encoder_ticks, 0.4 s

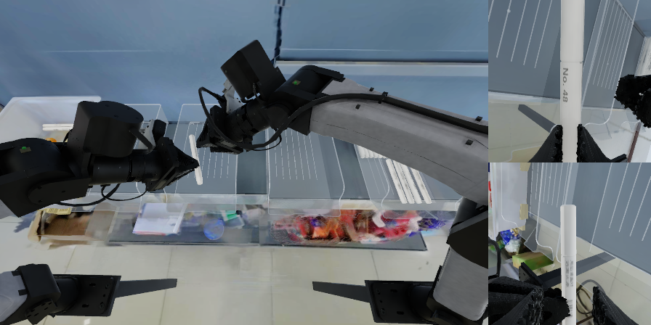R joints 50 122 111 -38 -27 53, 299 79 188, 3 74 -67, 13 -67 -73, 35. L joints -45 79 55 -21 7 -72, 260 111 165, 40 -58 -70, 24 -68 70, 12. Camera 46 -13 560, 49 2 -87, 2 -100 -1
2617,3434,3312,1613,1738,2649,35,1541,2942,2675,1804,2130,1228,12

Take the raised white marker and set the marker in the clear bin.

2625,3459,3336,1657,1743,2660,36,1534,2925,2701,1824,2134,1233,4
